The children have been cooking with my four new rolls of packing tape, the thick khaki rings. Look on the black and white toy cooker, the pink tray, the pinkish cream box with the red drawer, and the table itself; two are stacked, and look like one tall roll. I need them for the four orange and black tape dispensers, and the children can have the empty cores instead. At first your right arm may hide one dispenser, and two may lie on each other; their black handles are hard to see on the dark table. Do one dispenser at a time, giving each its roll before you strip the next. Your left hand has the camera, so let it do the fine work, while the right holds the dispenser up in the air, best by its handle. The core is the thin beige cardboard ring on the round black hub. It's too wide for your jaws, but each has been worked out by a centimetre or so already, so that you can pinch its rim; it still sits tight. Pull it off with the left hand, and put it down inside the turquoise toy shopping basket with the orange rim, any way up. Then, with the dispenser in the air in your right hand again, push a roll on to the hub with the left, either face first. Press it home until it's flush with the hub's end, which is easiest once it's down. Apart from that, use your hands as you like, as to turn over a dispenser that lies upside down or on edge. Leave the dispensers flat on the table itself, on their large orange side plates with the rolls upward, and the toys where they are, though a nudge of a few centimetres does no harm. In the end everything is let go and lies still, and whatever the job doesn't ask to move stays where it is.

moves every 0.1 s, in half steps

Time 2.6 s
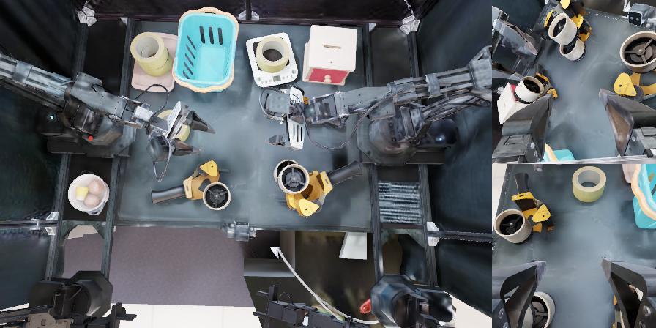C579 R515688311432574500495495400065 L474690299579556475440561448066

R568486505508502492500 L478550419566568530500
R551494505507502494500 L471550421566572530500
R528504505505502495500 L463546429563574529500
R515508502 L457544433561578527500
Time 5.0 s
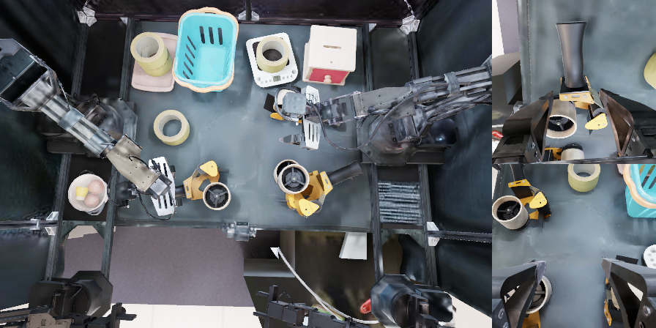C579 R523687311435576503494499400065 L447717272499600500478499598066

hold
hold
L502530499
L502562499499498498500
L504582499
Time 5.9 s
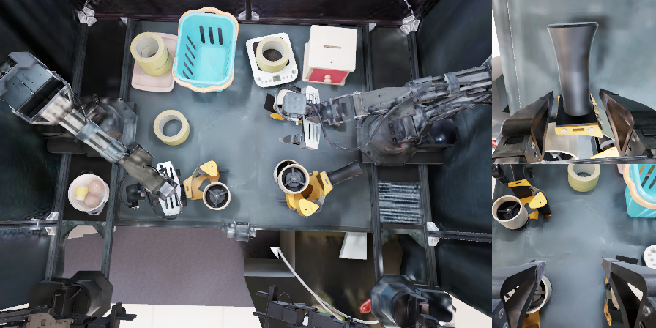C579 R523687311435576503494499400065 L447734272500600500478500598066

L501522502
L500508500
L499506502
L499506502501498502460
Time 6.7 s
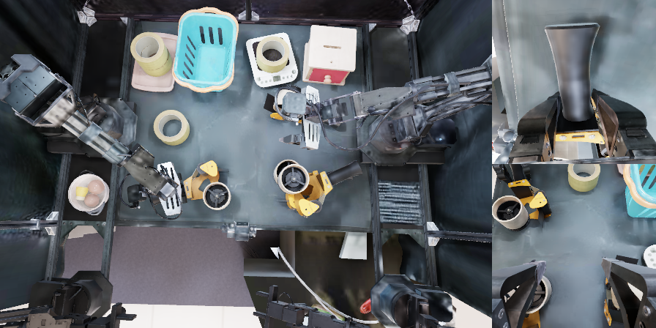C579 R523687311435576503494499400065 L447736272500600500477500597044

L498502501500500500460
hold
hold
hold
hold
hold
hold
hold
L498504501
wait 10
L511484503500486500490
L520464507501472502490
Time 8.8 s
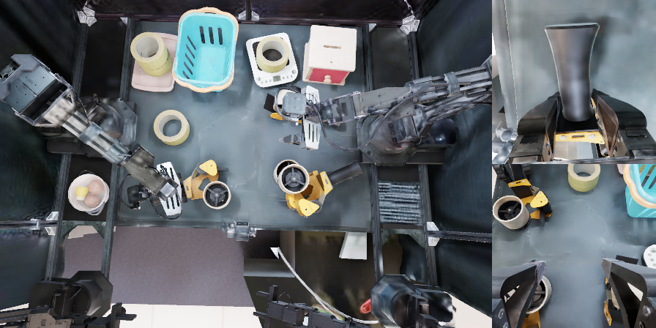C579 R523687311435576503494499400065 L447736272499600500473499596044

L552464509500438500490
L582472511497412497490
L597480514497398495490
L597486514498398494490
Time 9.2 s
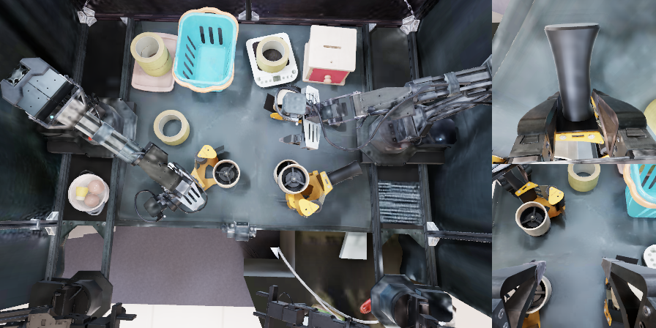C579 R523687311435576503494499400065 L456733274498600501433498574044

L594484510498398494490
L587484510498400494490
L583482507498400494490
L579482510498398494490
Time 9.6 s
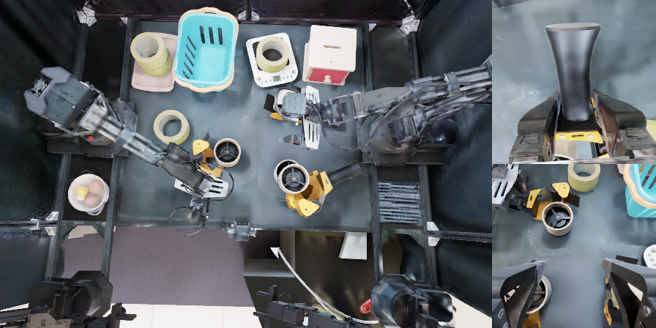C579 R523687311435576503494499400065 L470734277497600501401497510044

L571482510498398494490
L566482507498398494490
L560480507498398494490
L555478504500398492490
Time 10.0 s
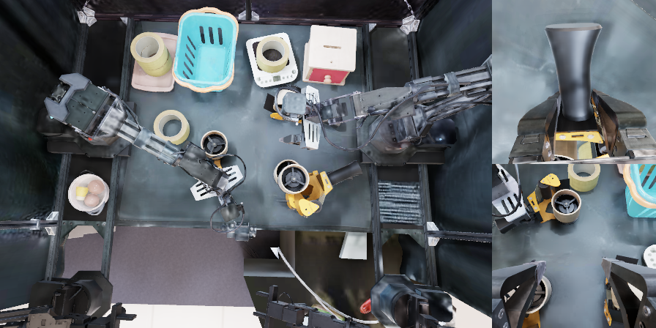C579 R523687311435576503494499400065 L478735279497600501415498447044

L546478502500398492490
L542478503498400492490
L538478502498404492490
L536476505498408492490
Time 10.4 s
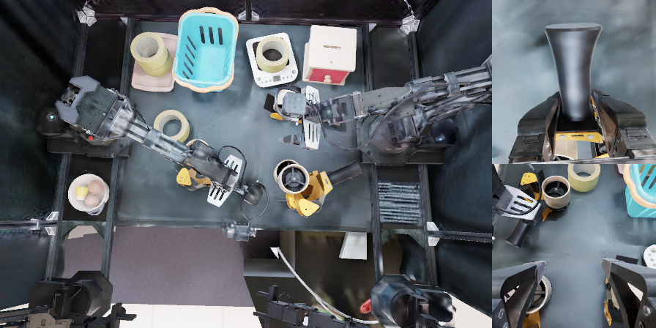C579 R523687311435576503494499400065 L482735280497600501456500410044

L532484502498434492490
L527494501498458494490
L522502498498480494490
L517506493498490494490
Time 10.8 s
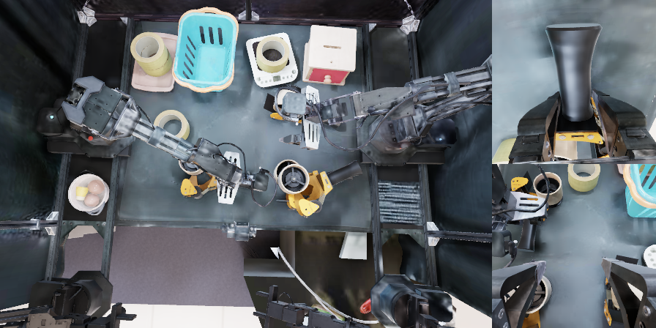C579 R523687311435576503494499400065 L484736281497600502488501401044

L514504492498498492490
L513502494498500494490
L509498494
L506498492
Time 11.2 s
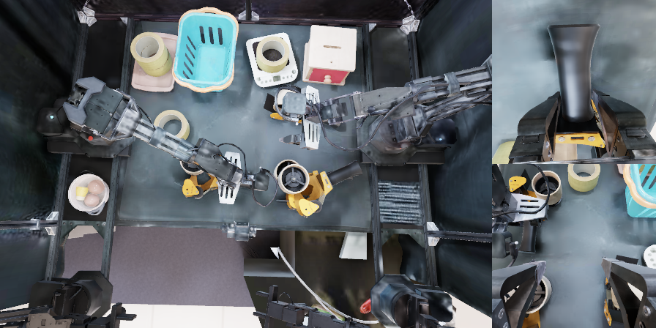C579 R523687311435576503494499400065 L485737281498600502489501401044

L508496492497500497522
L508496492497500497522
L507496494497500497519
L507490496
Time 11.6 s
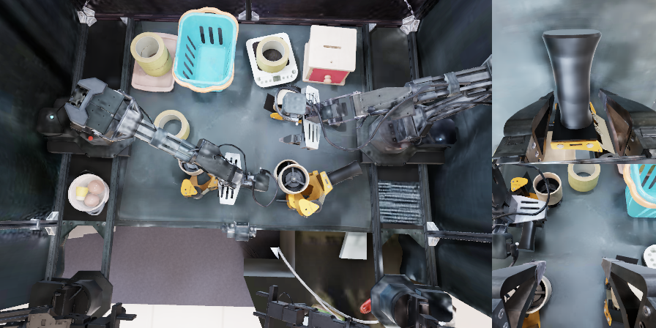C579 R523687311435576503494499400065 L485738280498600500489500401064

L506490498
L504490501
L504490499
L506488498
L504490499
L504492499
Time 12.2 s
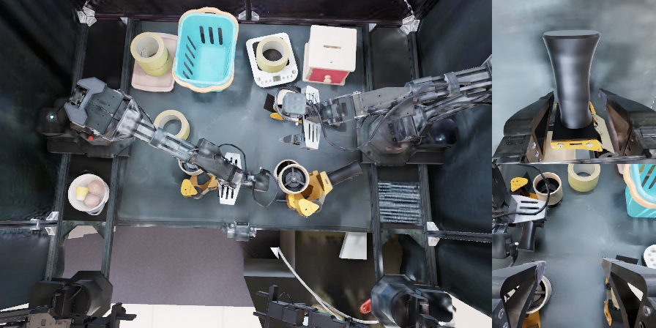C579 R523687311435576503494499400065 L486737280498600500489500401064

L504494499
L504496499
hold
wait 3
L500464500
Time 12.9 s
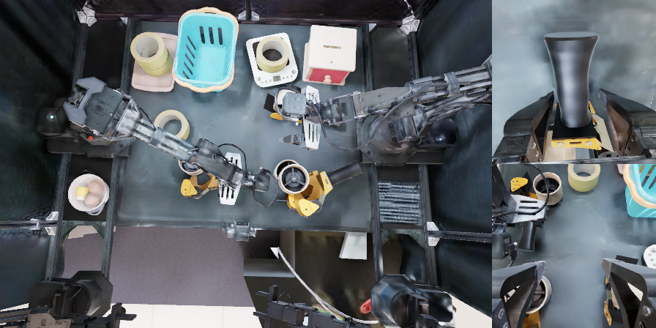C579 R523687311435576503494499400065 L486736280499600500489500401064

L500428500
L501390512499498496500
L502372522500500492500
L497364561497496482492
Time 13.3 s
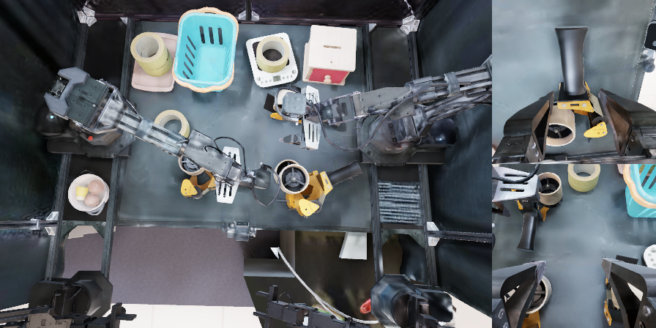C579 R523687311435576503494499400065 L486717281503600499488500401063

L497364598497494472492
L487374630497490466487
L475384639497490466491
R472514481499502496500 L470392638497490466487
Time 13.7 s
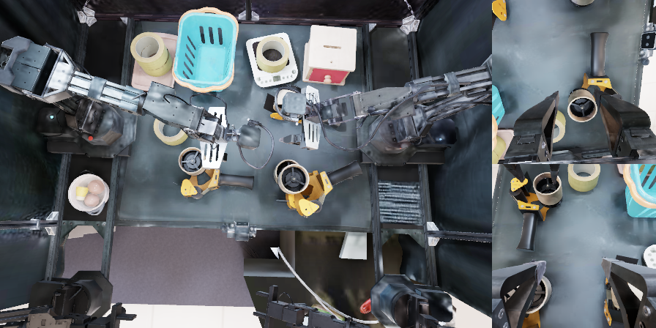C579 R523687311435576504493499400065 L485692301525597496492498400048

R446528461498504494500 L468398637497490466491
R415552427498504492500 L469398634497488466487
R396566404500504494500 L469400632497490466491
R397584391502502493500 L468406622498490468488
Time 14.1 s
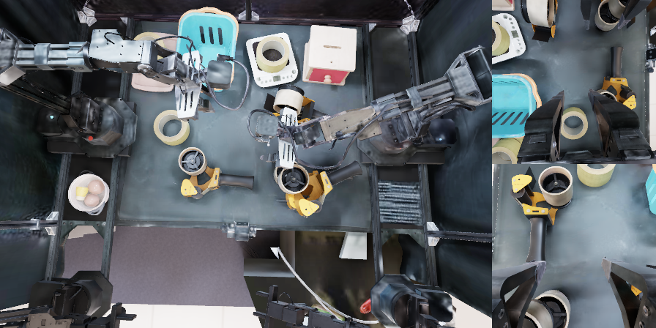C579 R509698299440580505488497401065 L479669324548587497496498400032

R405592384503500495500 L466412614500490469493
R421592403 L473436584502492477493
R431588421502500499500 L480462559502494485500
R443568457 L495490528500498494500
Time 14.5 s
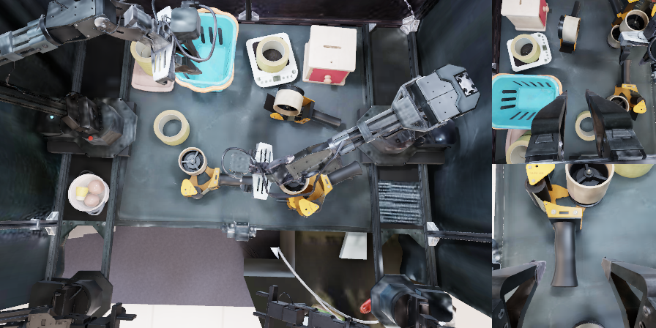C579 R496716283443582506487498401065 L474655338562578501500500400024

R453548486 L504508514
R468520498 L510520506
R480500503 L512524505497500505500
R487490507 L510522508498498507500
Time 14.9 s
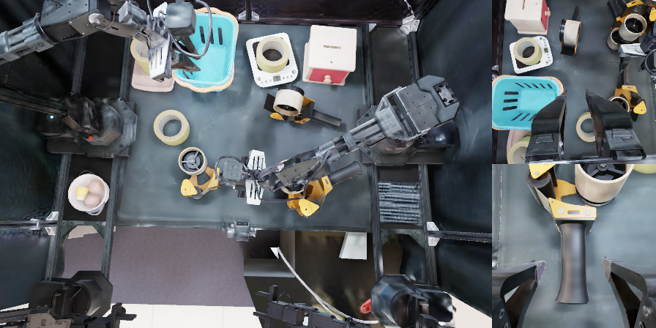C579 R493722280443582506489499401065 L473654338564577500500500400024

R489484507 L510524506498498507500
R492486508 L508522506500498506500
R490486509 L505516505
R489486507 L503510503
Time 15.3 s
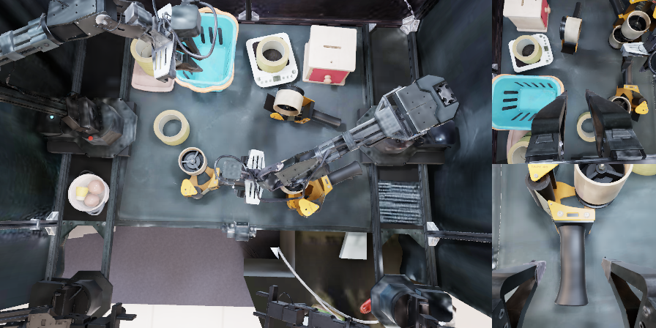C579 R492722281443582506488499401065 L474656339562579501500500400024

R495490505 L502508501
R497492503
R498494501
R500494500
R500494500
R500494500
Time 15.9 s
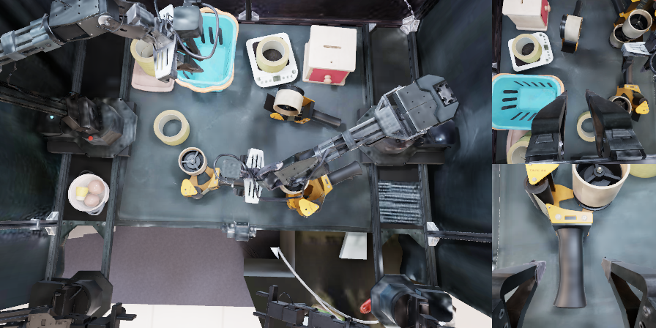C579 R491721281443582506488499401065 L474657339561579501501500400024

R500496500
hold
hold
hold
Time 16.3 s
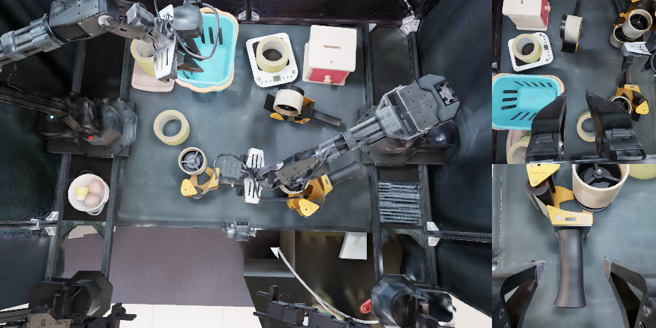C579 R491721281442581506488498401065 L474657339561579501501500400024

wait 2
R484520500
R469540500
R459560501
R458572505
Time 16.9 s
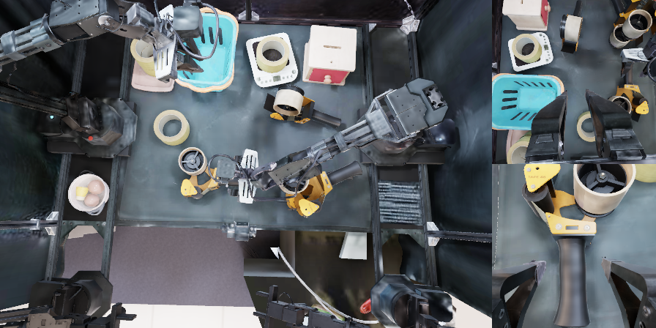C579 R486725282441581505488498401065 L475657339561579501501500400024

R466568505
R472558503
R484540502
R493526498
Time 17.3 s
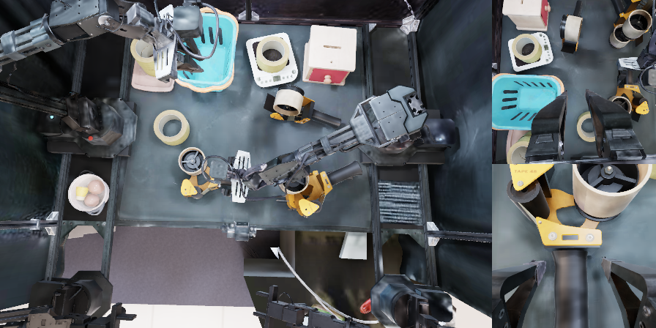C579 R482732282441581506488498401065 L475657339561579501501500400024

R499516498
R502518499
R501516498499502496466
R502516499501502496466
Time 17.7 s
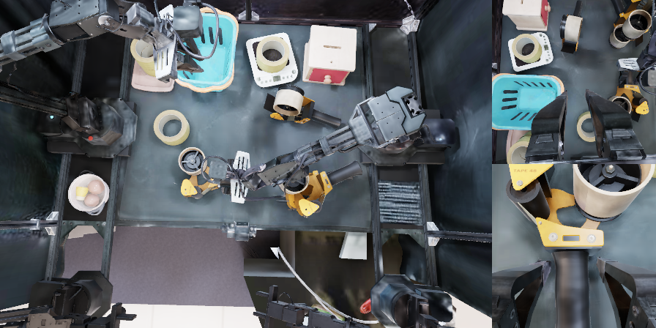C579 R481732282441581505487497401049 L475657339561579501501500400024

R502512499501500498478
R503512503501500498488
R503510505501500498488
R503510503501500498488
R503510503
R502510501
R503510503
R503510503
R503510505
R503510503
R503510505
R503510503
R503510505
R503510505
R503510505
R502510506
R503512503
R503510503
R493480504499500498507
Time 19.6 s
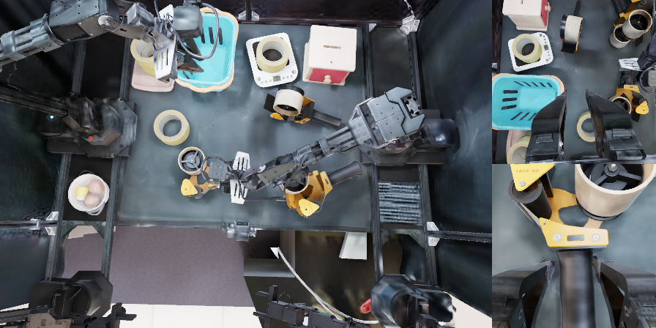C579 R481732282442581506487497401045 L475657339561579501501500400024

R482448503
R476428504
R471412501
R473412501498502509500
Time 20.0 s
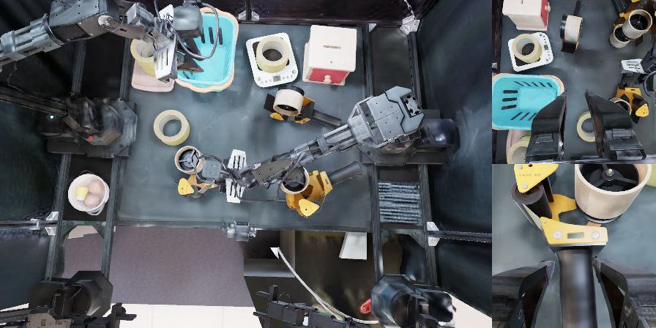C579 R479727282446584507487500401045 L475657339561579501501500400024

R479414497496500509500
R482406496496500509490
R484396496496500509490
R496360509496500509490
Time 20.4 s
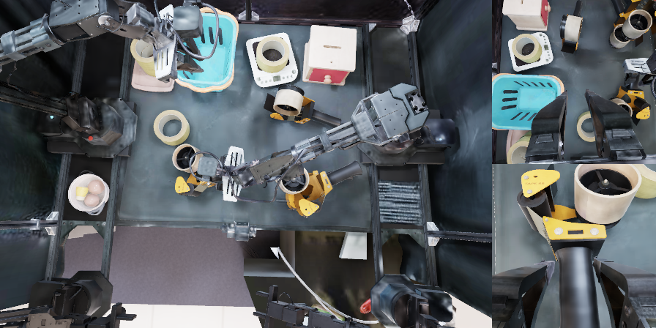C579 R478719283446584507486500401045 L475657339561579501501500400024

R505328519496498509490
R537326554496496509490
R566338586496498509490
R598364604496498507490
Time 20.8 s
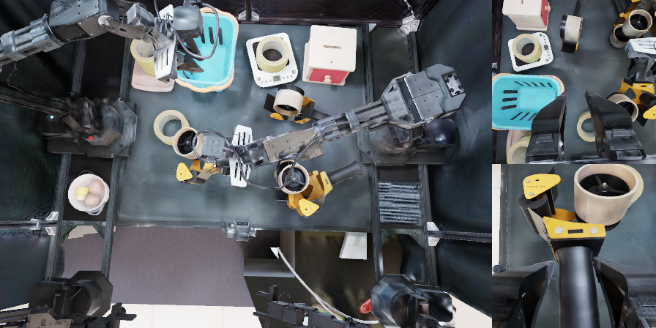C579 R486696293445583506489500401045 L475657339561579501501500400024

R615386606497496505490
R630406594497494505490 L529510499498502507500
R640420583497492505490 L556520500499504513500
R642438568498492507490 L585534500499506521500
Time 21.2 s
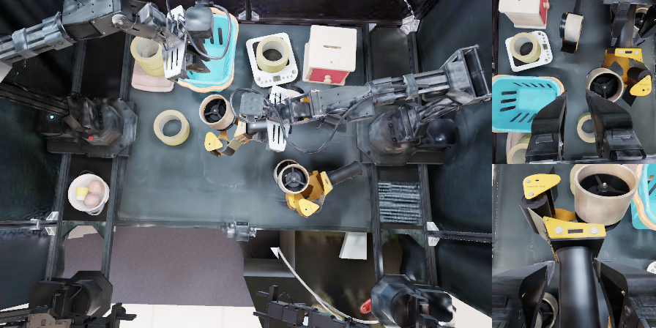C579 R508681311444583504492500400045 L480660340557582500500500400024

R640454558498492507490 L598544495500506525500
R609472537498492507490 L585538492501506518500
R580484522497494505490 L562532492502504514500
R541494506 L534512495502502506500
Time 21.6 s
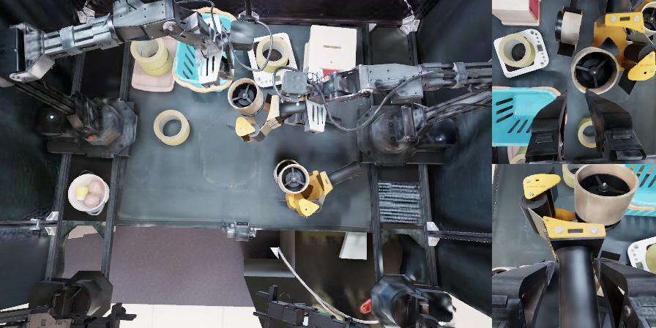C579 R526676318442581502496499400045 L492667339547588498498499400024

R518496499 L515502496
R503498497 L507494496
R501498496 L505494497
R499498496 L505492497
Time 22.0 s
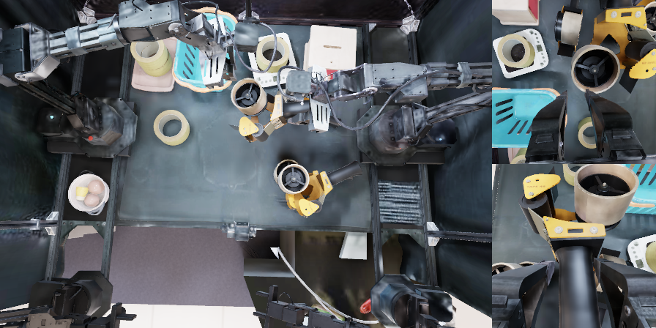C579 R527676318442581501496499400045 L494668339546589499498500400024

L503494497
L503494497
L503496497
hold
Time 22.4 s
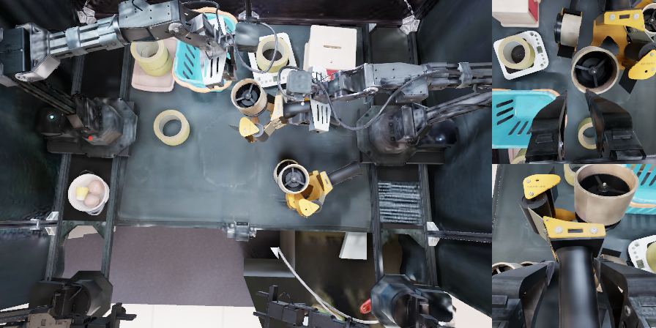C579 R527676318441581501496499400045 L494667339547588499497500400024

hold
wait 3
L516512504501498510500
L533522506501496520500
L538534504502496522500
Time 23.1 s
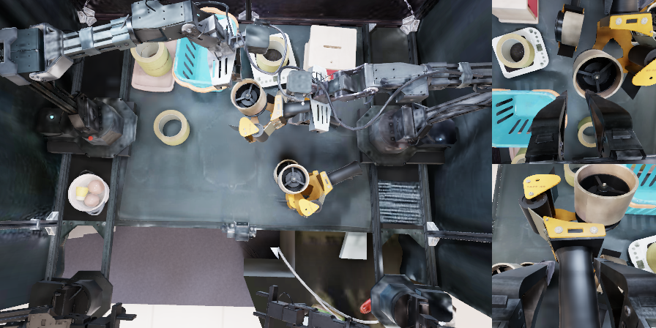C579 R527676318441581501496499400045 L497669339542591499499500400024

L534538503501498518500
L524536504500498508500
L517534502
L509520502
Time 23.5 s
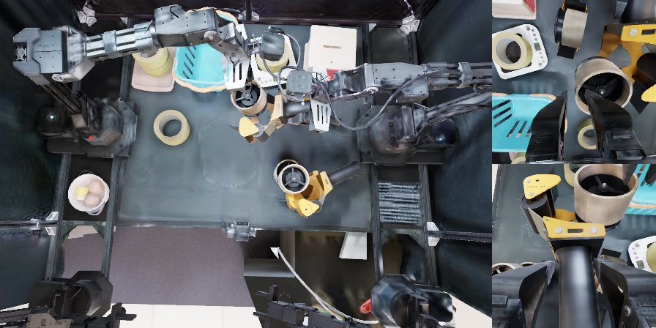C579 R527676318441581501497499400045 L502675340536593500500500400024

L500514500
L496508501
L496506499
L496506499
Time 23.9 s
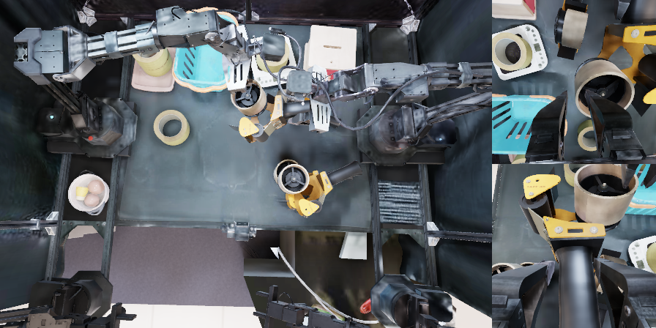C579 R527676318441581501497499400045 L502676340536593500500500400024

L496504499
hold
hold
L500498500500500500476
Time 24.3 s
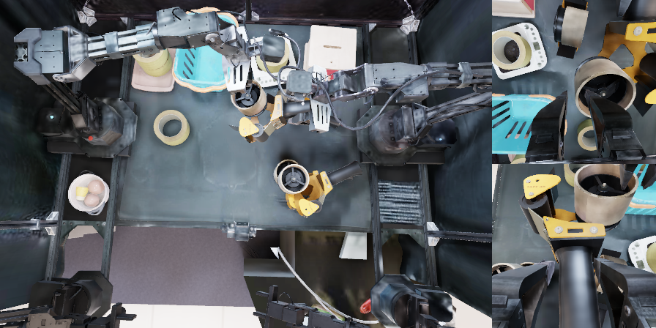C579 R527676318441581501497499400045 L502677340535594500500500400018

L501498504502500499476
R498498501500500516505 L501498502500500500488
R496496501500500533500
R496494501501500527490 L501498504
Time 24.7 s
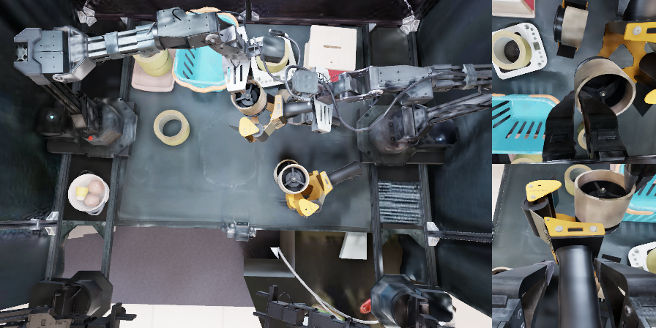C579 R527676318433574501497499400045 L502677340535594500500500400004

R498496499500500515490
hold
hold
hold
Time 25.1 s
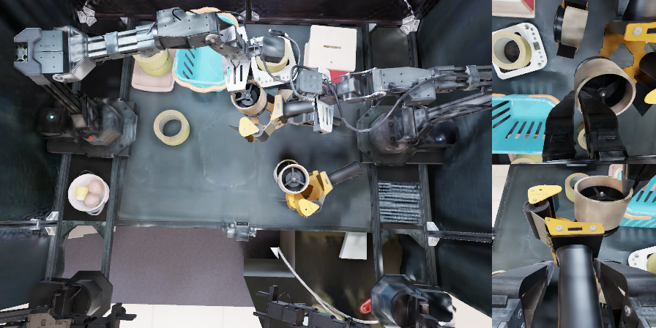C579 R527676318430572501497498400045 L502677340535594500500500400004

L501496502496502499497
L501492504489504499497
L500496506483506498497
L502494506479508497497
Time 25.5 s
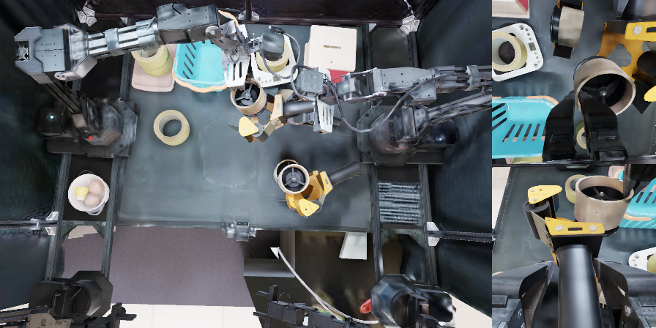C579 R527675318430571501497498400045 L502677340535593493497493400004

L499492504489504499497
L499486502502500499497
L495480497520492499497
L494476493533488500497
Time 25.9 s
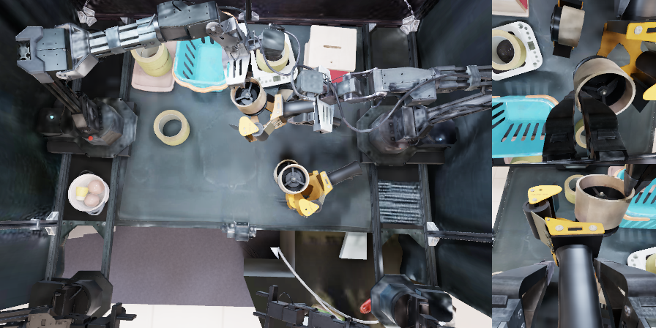C579 R527675318430571501497499400045 L502676340534594496500496400004

L494470491534490497497
L492470494530492496497
L491474498515498496497
L492478502501502498497
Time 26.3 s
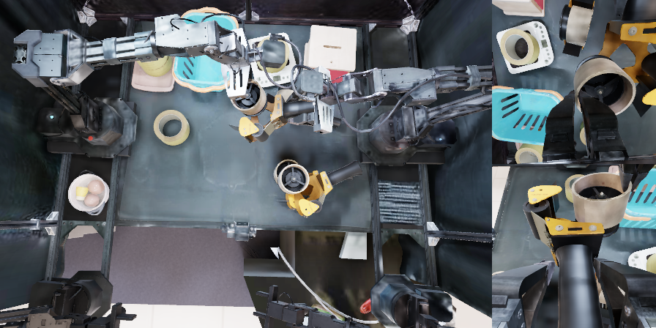C579 R527675318430571501497499400045 L501674339534594510503509400004

L493482506482506496497
L495484512468510496497
L497482513470510496497
R501502504 L499482511476508496497
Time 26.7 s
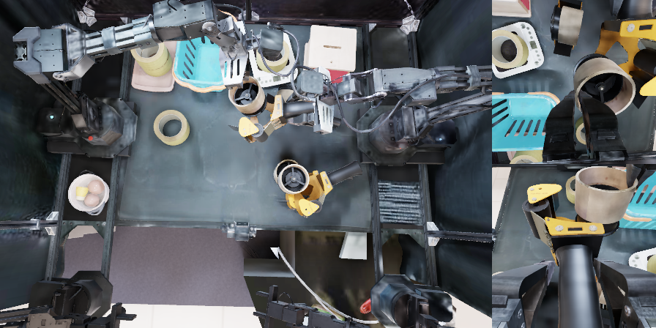C579 R527675318430571501497498400045 L501673340535594493498494400004

L495480505493502498497
L494480502506498498497
L491472498514494498497
L489460497518494497497
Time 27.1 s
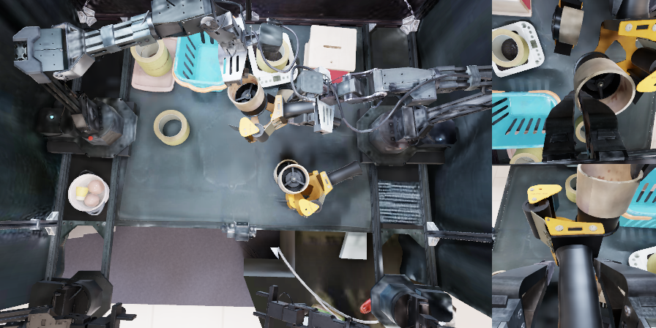C579 R527675318430572501497498400045 L500671340534594496499496400004

L482448496514498496497
L481442499507500496497
L482444496
L485448498
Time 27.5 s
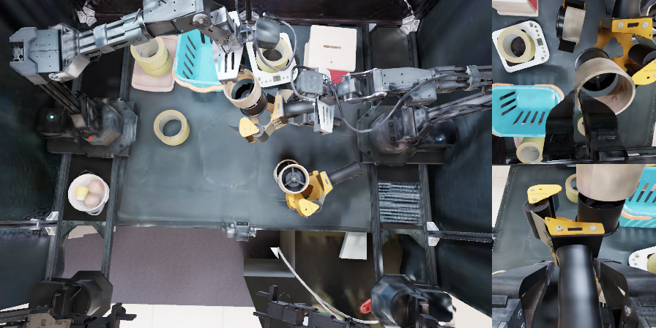C579 R527676318430572501497498400045 L497664340534594499499500400004

L489462497
L493474498
L498482499
L498482499
